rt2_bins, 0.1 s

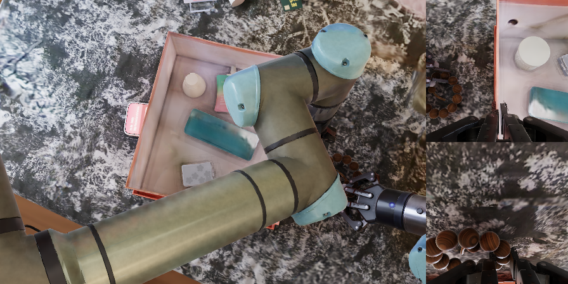R 447 -257 32, -6 69 -72, -100 -10 0, 20. L 488 -116 146, -25 -8 -97, -18 98 -4, 4. Camera 305 -24 959, 15 7 -99, 42 -91 0

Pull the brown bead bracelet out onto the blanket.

0 128 127 127 128 128 128 255 128 126 125 131 128 128 255
